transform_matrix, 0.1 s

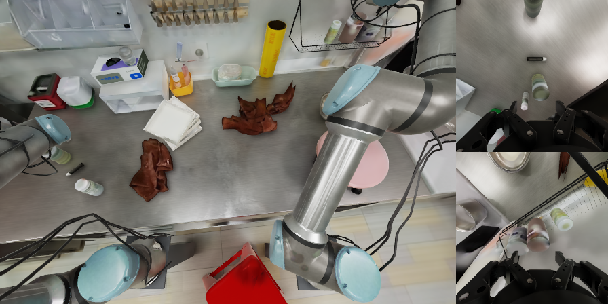R 920 -539 332, 46 -27 -84, 48 87 -2, 87. L 396 722 155, 28 32 -91, -74 67 0, 88. Camera 77 10 746, 43 1 -90, 1 -100 0
right matrix: -0.742 0.485 0.464 0.920 0.400 0.874 -0.275 -0.539 -0.539 -0.019 -0.842 0.332; gripper: 0.087
left matrix: -0.607 -0.744 0.281 0.396 -0.674 0.668 0.315 0.722 -0.422 0.002 -0.906 0.155; gripper: 0.088

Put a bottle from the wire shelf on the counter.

right matrix: -0.741 0.485 0.465 0.920 0.399 0.875 -0.275 -0.539 -0.540 -0.018 -0.842 0.332; gripper: 0.088
left matrix: -0.581 -0.768 0.269 0.385 -0.695 0.641 0.327 0.736 -0.424 0.003 -0.906 0.143
